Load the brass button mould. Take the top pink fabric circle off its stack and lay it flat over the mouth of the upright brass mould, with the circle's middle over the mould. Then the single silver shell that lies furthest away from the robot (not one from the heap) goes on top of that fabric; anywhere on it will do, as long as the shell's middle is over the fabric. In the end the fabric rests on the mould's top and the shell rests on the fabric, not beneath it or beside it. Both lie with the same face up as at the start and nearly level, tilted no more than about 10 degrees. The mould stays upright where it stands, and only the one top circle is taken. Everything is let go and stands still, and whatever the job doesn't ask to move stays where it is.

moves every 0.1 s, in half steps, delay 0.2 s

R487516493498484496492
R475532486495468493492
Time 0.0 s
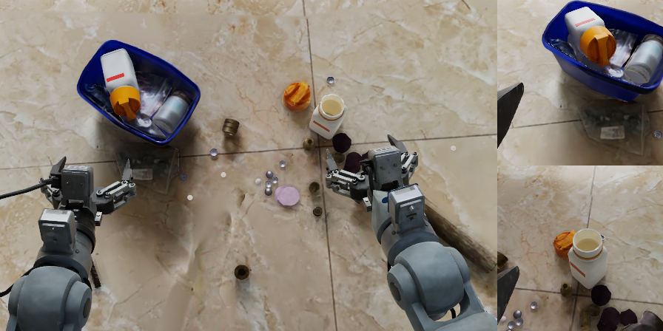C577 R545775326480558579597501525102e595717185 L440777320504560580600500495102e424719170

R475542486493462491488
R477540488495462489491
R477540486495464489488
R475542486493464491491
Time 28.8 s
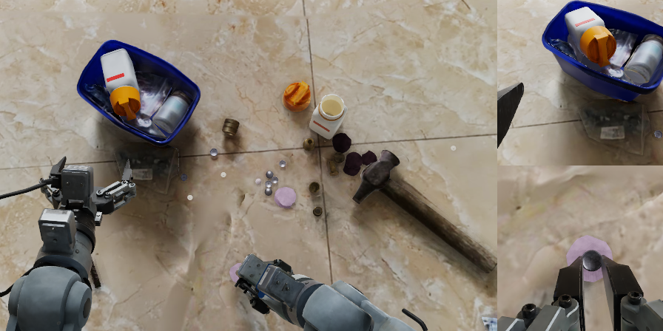C577 R498820276454585527552501586014e599723203 L440777320504560580600500495102e424719170

R496508504
R498504504
R500502502500500500514
R500500500500500500512
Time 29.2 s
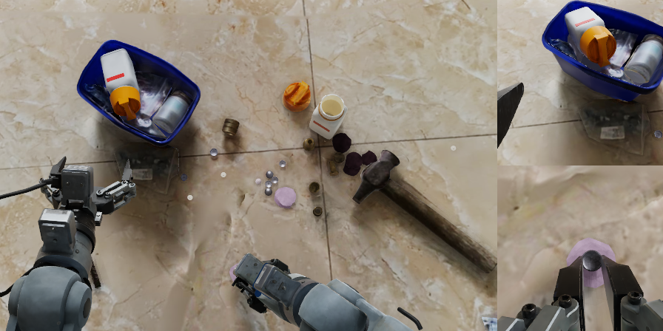C577 R497822276454585527552501586014e597724204 L440777320504560580600500495102e424719170

R500500500500500500509
hold
hold
hold
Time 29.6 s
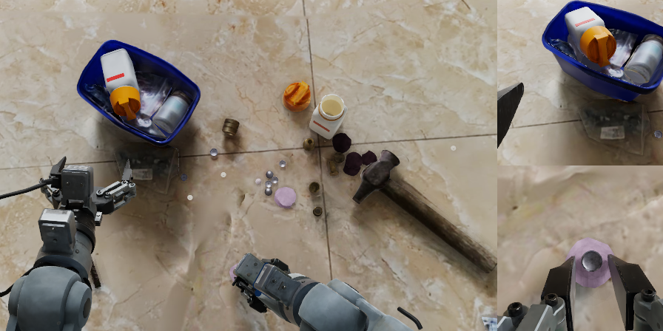C577 R497822276455585527552501586025e597724204 L440777320504560580600500495102e424719170

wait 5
R500492500
R500482500
R504466498
R511456495
R525438486
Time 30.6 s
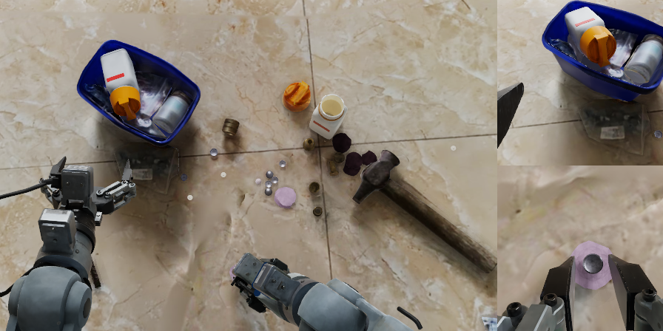C577 R497820276455585527552501586025e598723203 L440777320504560580600500495102e424719170

R536424477
R525450486
R504480496
hold
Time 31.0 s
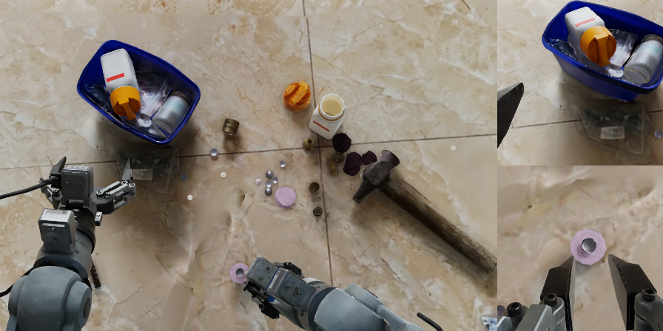C577 R502809273455585527552501586025e605718200 L440777320504560580600500495102e424719170

hold
hold
hold
hold
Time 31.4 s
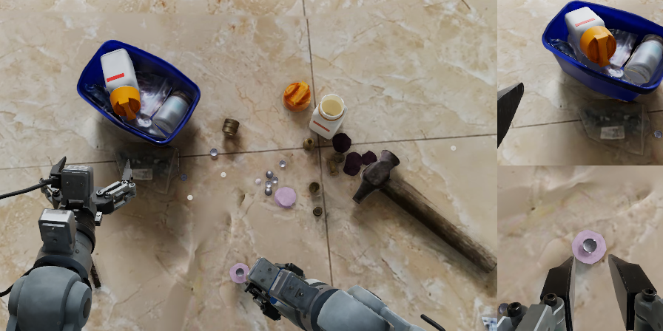C577 R502808273454585527552501586025e606717200 L440777320504560580600500495102e424719170

hold
hold
hold
hold
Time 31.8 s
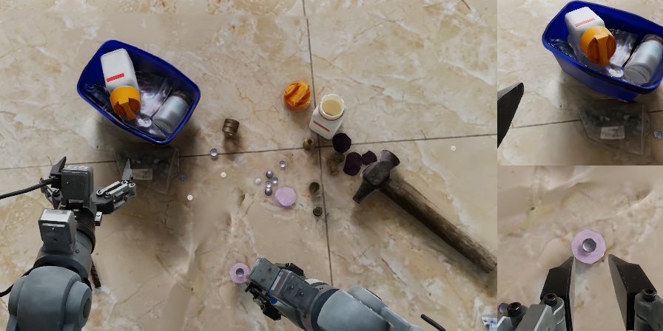C577 R503808273454585527552501586025e606717200 L440777320504560580600500495102e424719170

hold
hold
hold
hold
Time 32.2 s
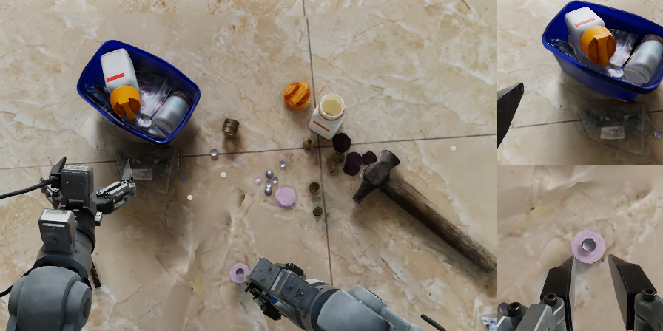C577 R503808273454585527552501586025e606717200 L440777320504560580600500495102e424719170

done
